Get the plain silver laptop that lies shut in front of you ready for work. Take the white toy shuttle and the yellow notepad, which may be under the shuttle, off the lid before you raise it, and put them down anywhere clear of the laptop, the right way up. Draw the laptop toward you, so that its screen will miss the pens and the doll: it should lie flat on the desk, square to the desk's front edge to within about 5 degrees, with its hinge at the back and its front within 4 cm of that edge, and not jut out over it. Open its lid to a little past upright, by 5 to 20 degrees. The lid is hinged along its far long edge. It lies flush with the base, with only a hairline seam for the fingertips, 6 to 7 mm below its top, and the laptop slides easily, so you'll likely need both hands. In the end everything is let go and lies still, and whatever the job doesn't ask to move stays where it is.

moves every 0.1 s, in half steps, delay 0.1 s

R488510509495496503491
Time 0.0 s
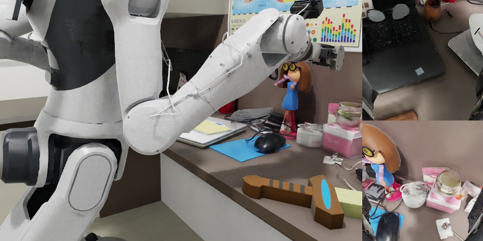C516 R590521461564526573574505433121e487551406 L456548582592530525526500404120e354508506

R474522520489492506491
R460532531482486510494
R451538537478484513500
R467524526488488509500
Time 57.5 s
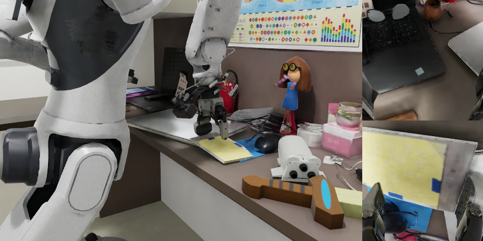C516 R525578470512598485448519583089e536446448 L456548582592530525526500404120e354508506

R512498479
R512500479500502500500
R513500477
R507500486
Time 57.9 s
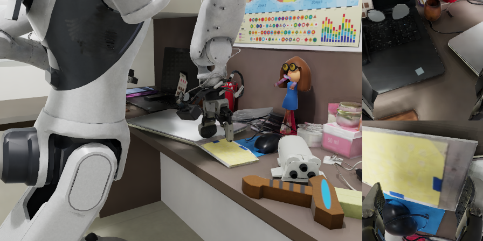C516 R528577466512598485449519584089e537445445 L456548582592530525526500404120e354508506

R506500489
R506500489
R505500487
R505500487
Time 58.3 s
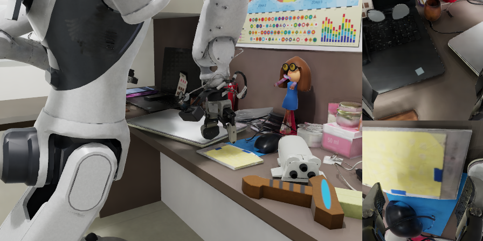C516 R529577463512598485449519584089e537445443 L456548582592530525526500404120e354508506

R507500486500502502500
R506500490
R503500497
hold
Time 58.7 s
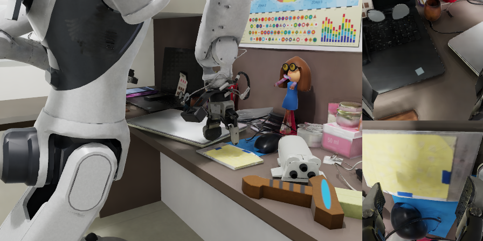C516 R530578461511598485450519584089e537444442 L456548582592530525526500404120e354508506

hold
hold
R501488506505500503460 L502506489491500506460
R500478510510500508460 L504510479482500510460
R506474519517498511467 L509512467473500516460
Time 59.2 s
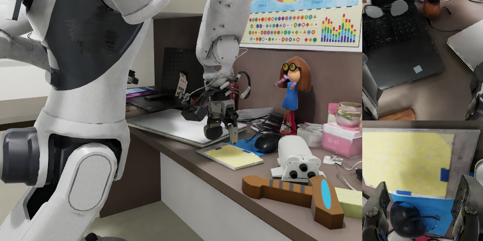C516 R530576462509599487449516585069e537443440 L456549582591534524527496404099e353507507

R510474526519498514486 L510516461467500519460
R516480535521500514495 L510514461467502519468
R522488542521500514500 L507516468467502519481
R522494544522500516500 L506516480468502521494
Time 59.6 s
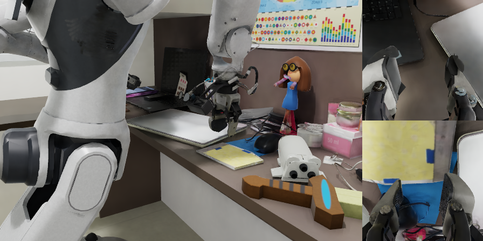C516 R532572468498600501447498585046e537440431 L458553576585550515530477407049e351504511

R522494546522500516500 L504516491468502521500
R520496545522500516500 L510514488467502519500
R520496545522498516500 L513516483467502519500
R520498545522498516500 L514516472468502521500
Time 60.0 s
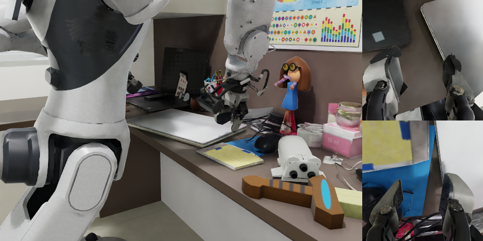C516 R536570477486598517447478582046e539443426 L460557573577564500535459416045e349503524

R520498545522500516500 L517516464470502521500
R518498545522500518500 L519516449467502519500
R518500545522498518500 L518518441467502518500
R517504541519500514500 L512520436469502517500
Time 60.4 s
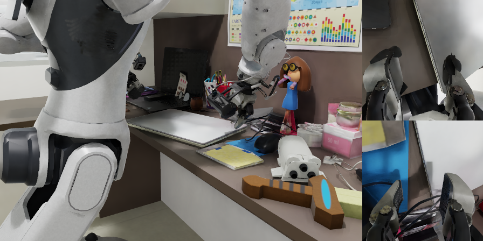C516 R540569486474591532450459576046e543449423 L463562566566573483542445428045e351506536

R514506536517500511500 L507520439475502516500
R510506528514500509500e514538491 L503518448480502513500
R505504515508500507500e510526492 L503510467487500507500
R506504517508500508500 L503510475485500507500
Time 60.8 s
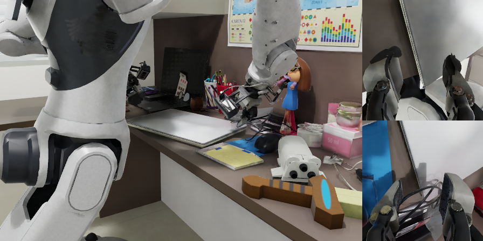C516 R542570492468585541453448571046e546455421 L464566556559576472547439436045e353508542

R507504523510498508500 L503514477482500510500
R509508523510500508500 L504516481484500510500
R504506518510500506500 L505514485487500507500
R503504512505500505500 L504508489491502506500
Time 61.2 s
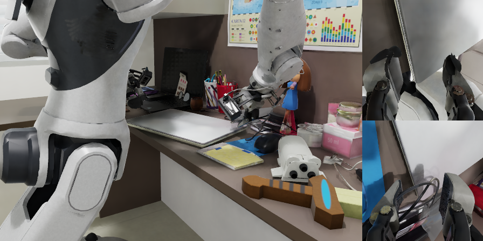C516 R544571496463580547455440567046e547460422 L465569551554575463552435445045e355511545

R502502510503500503500 L502508491493502506500
R505502511505500503500 L502508491493500504500
R503504512505500505500 L502510489491500506500
R502504510505500505500 L502508489491500506500
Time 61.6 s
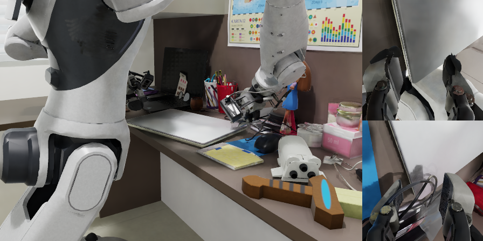C516 R545571498461578549456437564046e548463422 L466571549551575458554434448045e357512548

R502502510505500505500 L502508491491500506500
R501502506 L501506494495500503500
hold
hold
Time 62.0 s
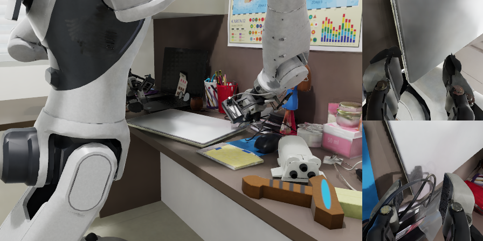C516 R545572499459575551458434563046e549465422 L466572548549574455556433451045e358514549

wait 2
R495516505 L503516497
R492532508 L507532494
R488538509 L507538494
R489536506 L508534492
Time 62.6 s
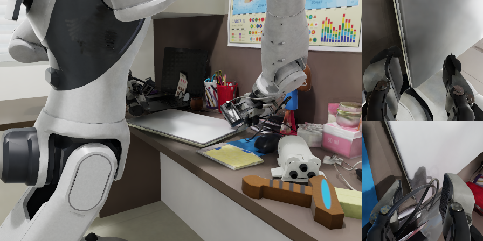C516 R545575500459575552459434563046e549468424 L467576547549574455556433451045e359515550

R489524506 L510520492
R488512509 L512510489
R486504511 L514504491
R486502511 L514500489
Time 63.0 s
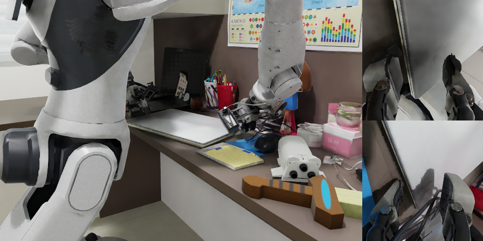C516 R543579502459575552458434563046e550470426 L468580545549574454556433451045e361517550

R487500507 L510498492
R489498506 L508496492
R491494506 L508490492
R491490506 L507486494
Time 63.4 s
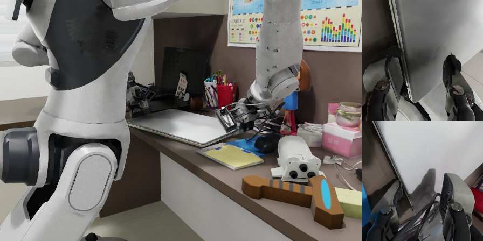C516 R542580503460576551458435563046e550470427 L469581545548575455557434451046e362518550

R488486501500502500500 L510482498497504497500
R485484497502506500500 L511480504497508497500
R477488489502512502500e499490466 L516484515499514496500
R474490485503518503500 L519488522501520496500
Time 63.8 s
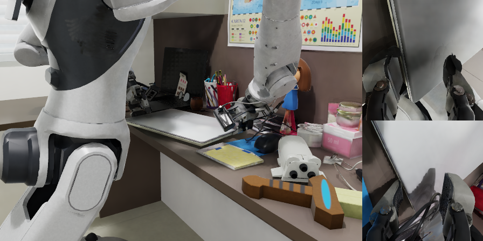C516 R541579501463577552460436566046e549468425 L470580545546575453556434450046e364519552

R470490484503518503500 L522490524501522496500
R470490484502518502500 L524490523499522496500
R468490485502518502500 L523490522499522496500
R466490483503518503500 L525490521499520496500
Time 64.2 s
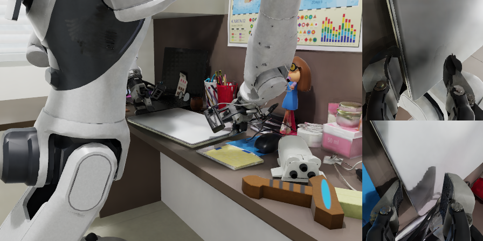C516 R538579497471577557470436570046e549467417 L473580550539575447548434442047e370520561

R469490488503516503500 L522488516499516496500e533490548
R472492494503512503500 L521488510499514496500e528484545
R480494500 L513494503499510496500
R484498503 L509498496
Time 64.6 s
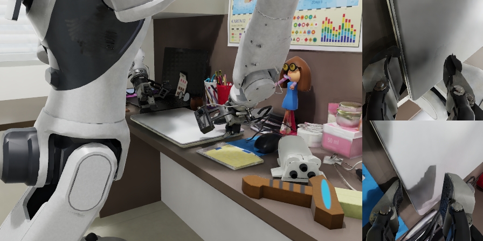C516 R534579494477576561478435573046e548467412 L475580554533575443541434437047e376518569

R489502505 L507498494
R488504503 L507500494e503488514
R493502497 L504500499e500482516
R497500495 L497498503
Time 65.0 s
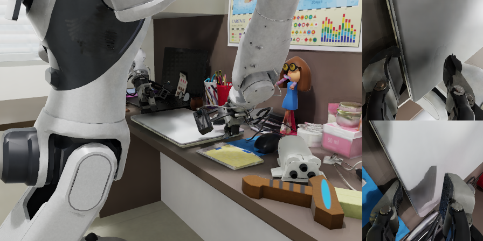C516 R533579494477576561479435573046e549468412 L476580554534575442540433437047e377517571

R502500491 L495496505
R506500489 L494498510
R508500488 L494500510
R505500493 L495500507
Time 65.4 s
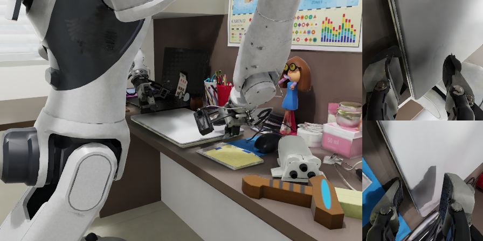C516 R534579492476575561479434572046e548468411 L476580555534574442539433437045e376516572

Le500490508
Le499490506
hold
hold
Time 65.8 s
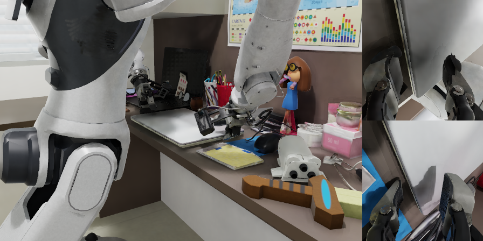C516 R534579492476575561479434572046e548467411 L475580556534574442539433437045e376514573

hold
R497490495495494497494 L494492501503498503495
R493478487491490496494 L488482503507496505495
R470478476484486491486 L481480496514496507487
R449488464477486487489 L473486490519498512489
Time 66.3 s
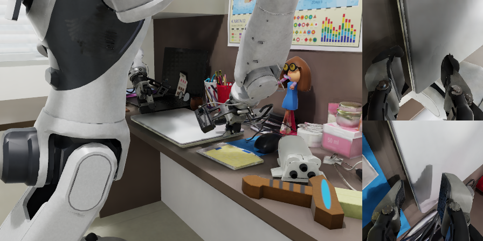C516 R533577489475579556474438574039e547464411 L474578557533577446542436436039e375512574

R453492473484488491493 L479490488512500510493
R453494473484490491500 L482494485514502507500
R449500462479490488500 L479500486519500512500
R439498464479488490500e493480516 L475496481517502513500
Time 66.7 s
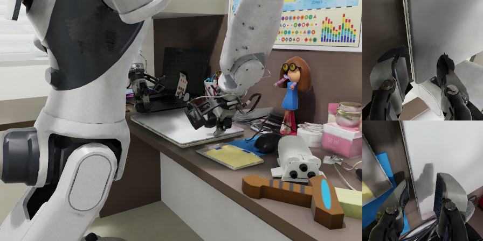C516 R524576483478588543464452580030e546457414 L469577555528585456548448429031e372507575

R441500466479490490500 L475498479517502511500
R445500471482492492500 L475500481519502512500
R447500473484492493500 L479500478517502511500
R466500483490494494500 L488498484510502506500
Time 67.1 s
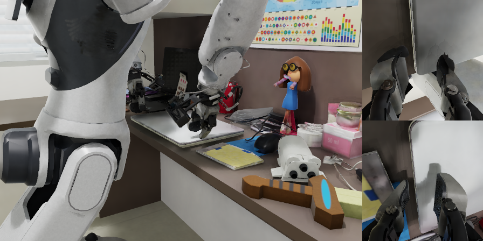C516 R513576477482594529456466583030e545454418 L465577552520593468552462423031e372504577

R471502488493498495500 L489502486508502507500
R473506488491500496500 L489506488510502506500
R471506488491498498500 L490504484510502506500
R476506491493498497500 L491502486507502505500
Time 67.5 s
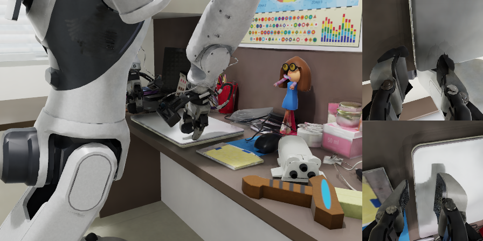C516 R508577474486596523454473584030e545454422 L463578550515595474553470421031e374504578

R482504492 L494500489505502503500
R487508495 L496506493
R493512497 L499510494
R496512501 L501510496
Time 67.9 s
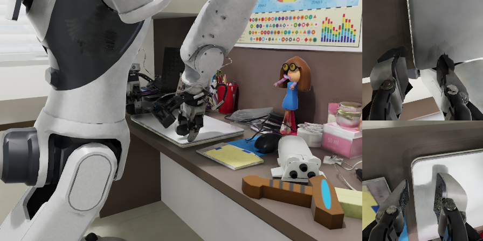C516 R505578473487597521453475585030e546455424 L462579548513597477553474419031e375504579

R498508500 L502508498
R498506500 L502506498
R498506500 L502506498e495514489
R498506500 L502506500e495514489
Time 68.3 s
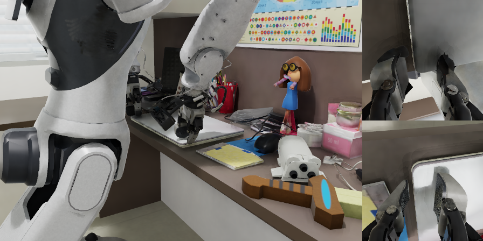C516 R505579473487597521453475585030e546457425 L462580548513597478553474419031e375505578

R500504500 L500502498
hold
hold
hold
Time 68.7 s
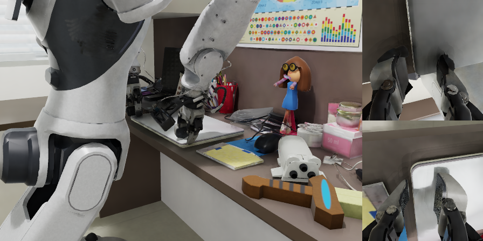C516 R505580474487597521453475585030e546457426 L462580548513597477553474419031e375507577

hold
hold
hold
hold
hold
hold
hold
hold
hold
L500502498
L500504498
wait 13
R497498503498500498510 L501500496500500500510
R495494505498500498510 L504496491500500500510
R492496510500500500507 L508496488500500500507
R490500510 L512496489
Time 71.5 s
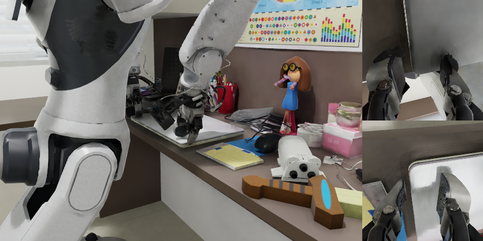C516 R505579475487597521453476585039e546457427 L462581547512597477553474420040e375508577

R492500508 L512496489
R493500508 L512494487
R493498508 L513492487
R492498510 L515492484
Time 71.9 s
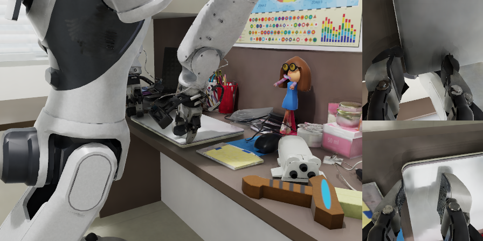C516 R504579476487597520453476585040e547458428 L463581545512597478554475420042e377510577

R493494508 L513488487
R493490508 L512486487
R493486508 L512482487
R493484508 L512478489
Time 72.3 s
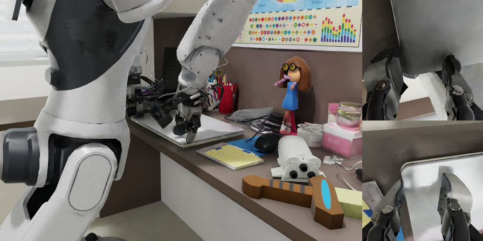C516 R504579476488597520453477585042e546457428 L463580545511597478554476420044e378510577

R493482508 L510472492
R493478508 L510470492
R495476507 L512468491
R495476507 L512468491
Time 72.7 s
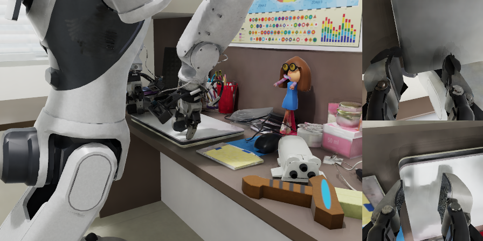C516 R504576476488597520453477585042e545455427 L463577545511597478555476420044e378510578

R495476507 L512468491
R495476507 L513470493
R495484507 L511476494
R495492505 L511484494e506492509
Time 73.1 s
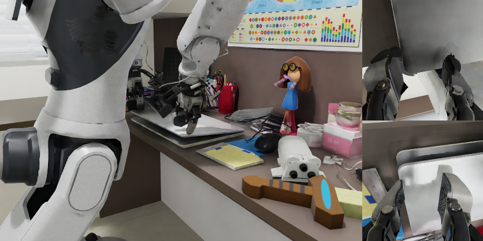C516 R504572476488597520453477585042e544452425 L464574545511597478555475420044e378508579

R495496505 L509488494e506492509
R495496505 L509492494499502496507
R495498505 L507492494
R495498505 L507492494
